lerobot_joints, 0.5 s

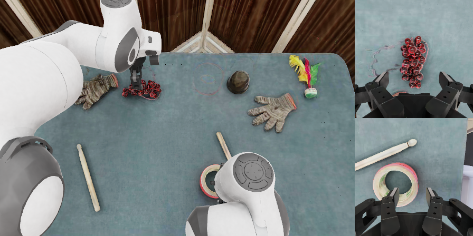R joints 8 -17 13 -170 7 154 57, 307 -148 101, 1 -1 -100, -100 -4 -1, 46. L joints -4 32 -6 -99 3 132 28, 667 142 121, 2 -2 -100, -99 -12 -1, 85. Camera 218 -18 852, 38 2 -92, 8 -100 1
{"right_j1.pos": 8.1, "right_j2.pos": -16.8, "right_j3.pos": 12.9, "right_j4.pos": -169.9, "right_j5.pos": 7.0, "right_j6.pos": 153.8, "right_j7.pos": 57.1, "right_grip.pos": 54, "left_j1.pos": -3.7, "left_j2.pos": 32.0, "left_j3.pos": -5.7, "left_j4.pos": -98.6, "left_j5.pos": 2.6, "left_j6.pos": 131.6, "left_j7.pos": 27.8, "left_grip.pos": 100}

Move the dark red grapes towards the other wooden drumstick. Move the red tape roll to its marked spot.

{"right_j1.pos": 8.6, "right_j2.pos": -14.8, "right_j3.pos": 13.5, "right_j4.pos": -170.2, "right_j5.pos": 7.8, "right_j6.pos": 155.9, "right_j7.pos": 58.3, "right_grip.pos": 54, "left_j1.pos": -4.8, "left_j2.pos": 34.6, "left_j3.pos": -5.0, "left_j4.pos": -95.1, "left_j5.pos": 3.8, "left_j6.pos": 129.3, "left_j7.pos": 26.0, "left_grip.pos": 100}
